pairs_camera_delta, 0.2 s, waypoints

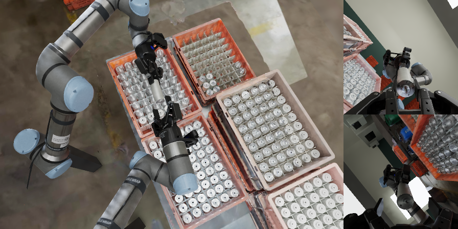R -39 -42 874, -28 -86 42, -53 50 68, 88. L -65 -121 908, 28 86 -42, -62 -18 -77, 35. Camera 1265, 0 -30 -95

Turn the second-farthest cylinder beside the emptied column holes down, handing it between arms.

R: position x=+0 y=+0 z=-1 rotation rx=+0.1 ry=+0.0 rz=+0.1 grip=-40 | L: position x=+0 y=+0 z=+0 rotation rx=-0.1 ry=-0.1 rz=+0.3 grip=-34
